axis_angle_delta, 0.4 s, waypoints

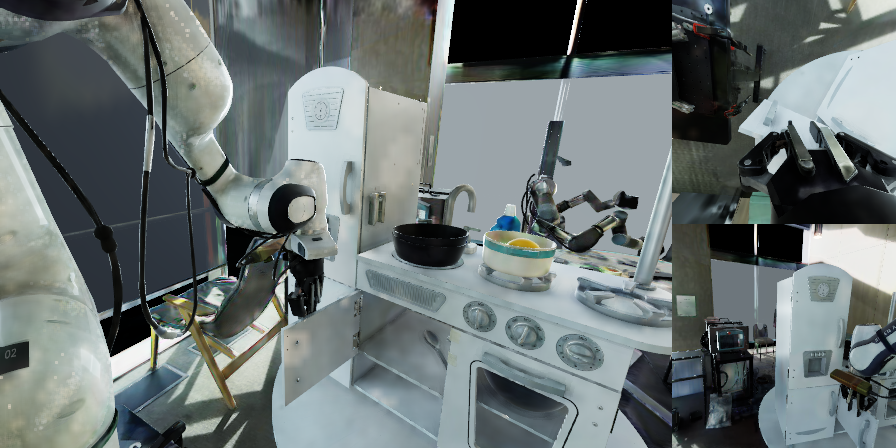R 431 -22 327, 2 -3 -100, 99 17 1, 36. Camera -84 -362 699, 85 46 -24, 48 -87 3

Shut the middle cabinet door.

position: -1.1 -6.0 -0.2; rotation: -0.31 -0.15 0.94 17.7
